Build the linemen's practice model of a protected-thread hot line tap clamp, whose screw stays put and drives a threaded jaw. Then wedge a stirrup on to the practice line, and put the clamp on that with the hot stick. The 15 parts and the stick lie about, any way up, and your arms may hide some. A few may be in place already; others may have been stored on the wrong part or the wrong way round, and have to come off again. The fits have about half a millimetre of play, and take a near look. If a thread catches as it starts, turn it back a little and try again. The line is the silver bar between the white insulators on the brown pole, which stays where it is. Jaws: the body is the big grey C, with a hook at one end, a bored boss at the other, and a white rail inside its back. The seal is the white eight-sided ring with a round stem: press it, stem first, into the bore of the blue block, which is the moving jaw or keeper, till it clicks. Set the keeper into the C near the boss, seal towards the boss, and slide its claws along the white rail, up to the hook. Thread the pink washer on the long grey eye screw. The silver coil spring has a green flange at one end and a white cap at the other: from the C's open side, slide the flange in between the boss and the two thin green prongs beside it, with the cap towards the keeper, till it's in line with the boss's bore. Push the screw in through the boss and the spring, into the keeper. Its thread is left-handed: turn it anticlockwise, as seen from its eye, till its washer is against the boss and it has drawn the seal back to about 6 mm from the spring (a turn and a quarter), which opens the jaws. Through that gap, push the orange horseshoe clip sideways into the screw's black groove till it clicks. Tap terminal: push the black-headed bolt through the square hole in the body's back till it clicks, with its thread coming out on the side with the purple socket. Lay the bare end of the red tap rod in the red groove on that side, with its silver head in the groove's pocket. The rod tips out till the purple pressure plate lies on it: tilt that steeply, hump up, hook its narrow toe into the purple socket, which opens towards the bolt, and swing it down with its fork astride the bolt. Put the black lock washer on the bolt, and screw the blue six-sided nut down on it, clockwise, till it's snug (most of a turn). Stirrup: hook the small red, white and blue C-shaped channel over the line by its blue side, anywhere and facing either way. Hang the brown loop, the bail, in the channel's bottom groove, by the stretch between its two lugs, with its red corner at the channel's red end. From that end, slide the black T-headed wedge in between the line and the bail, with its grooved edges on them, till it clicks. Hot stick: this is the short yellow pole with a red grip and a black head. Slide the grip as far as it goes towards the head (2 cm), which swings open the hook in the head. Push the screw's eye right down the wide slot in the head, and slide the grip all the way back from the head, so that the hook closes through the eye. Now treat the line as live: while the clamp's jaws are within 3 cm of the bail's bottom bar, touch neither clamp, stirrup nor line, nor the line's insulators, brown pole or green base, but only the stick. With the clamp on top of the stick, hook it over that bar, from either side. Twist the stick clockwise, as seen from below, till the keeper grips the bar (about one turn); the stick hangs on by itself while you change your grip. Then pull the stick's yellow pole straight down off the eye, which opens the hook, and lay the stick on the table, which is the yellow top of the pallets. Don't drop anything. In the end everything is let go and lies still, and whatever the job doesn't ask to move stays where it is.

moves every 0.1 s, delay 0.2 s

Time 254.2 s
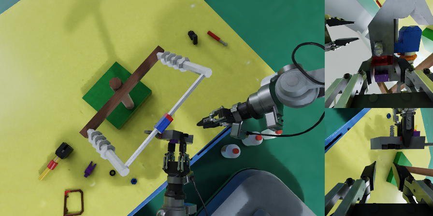C579 R526695275431570482428432512032e651589296 L507694268506500600430571505034e472642123

R511506516
R508504513
R509505512
R510507515
R508506512
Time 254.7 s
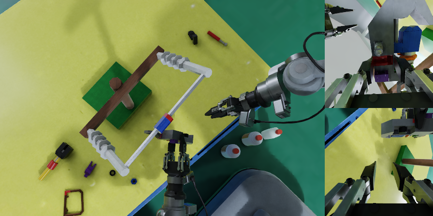C579 R533699283431570482428432512032e658593294 L507694268506500600430571505034e472642123

R507505510
R506504508
R505503507
R505503507
R505504507
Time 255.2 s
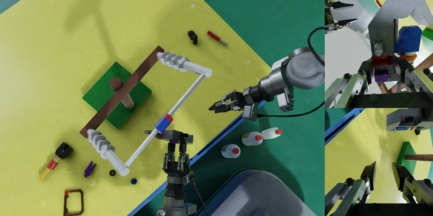C579 R537701288431570482428432512032e660594294 L507694268506500600430571505034e472642123

R505503507
R503502504
R501501503
R500501502
hold
